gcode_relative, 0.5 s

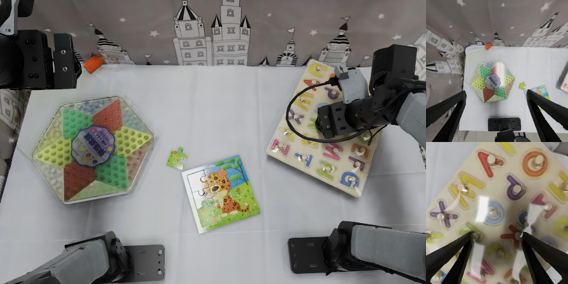R 285 -263 63, 31 8 -95, 20 -98 -2, 80. L 271 271 314, 47 0 -88, 0 -100 0, 98. Camera 10 38 684, 35 -3 -94, -4 -100 1

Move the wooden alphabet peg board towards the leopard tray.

T1 G91 G1 X3.8 Y35.3 Z-0.3 A0.0 B0.2 C-14.9 S69.0
